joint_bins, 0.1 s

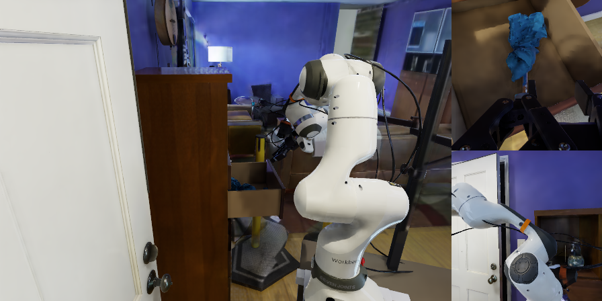R joints -79 22 4 -113 62 139 55, 626 261 -423, 16 65 -74, 98 -4 18, 46. Camera -618 113 102, 88 29 -37, 31 -95 0

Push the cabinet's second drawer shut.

122 130 129 129 134 121 106 133
